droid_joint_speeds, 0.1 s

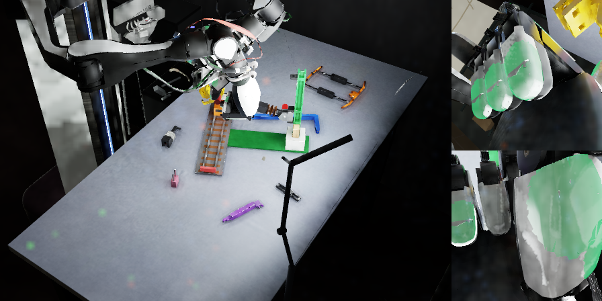R joints 6 -94 88 0 -69 -32, 390 3 187, -71 41 -58, -69 -19 70, 13, tips 34 91 71, 35 53 75, 22 75 8, 38 73 -4, 53 71 -16. L joints -2 -74 79 128 -80 -114, 252 66 270, -100 -8 5, 4 -79 -61, 12, tips 28 -91 77, 26 -52 78, 19 -74 16, 36 -73 4, 52 -73 -7. Camera 999 -866 1044, -40 59 -70, 83 56 0

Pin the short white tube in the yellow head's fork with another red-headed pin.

[0.00, -0.01, 0.00, 0.00, -0.01, 0.00, 0.96, 0.000, 0.000, 0.000, 0.000, 0.000, 0.000, 0.000, 0.000, 0.000, 0.000, 0.000, 0.000, 0.000, 0.000, 0.000, 0.00, 0.00, 0.00, 0.00, 0.00, 0.00, 1.00, 0.000, 0.000, 0.000, 0.000, 0.000, 0.000, 0.000, 0.000, 0.000, 0.000, 0.000, 0.000, 0.000, 0.000, 0.000]
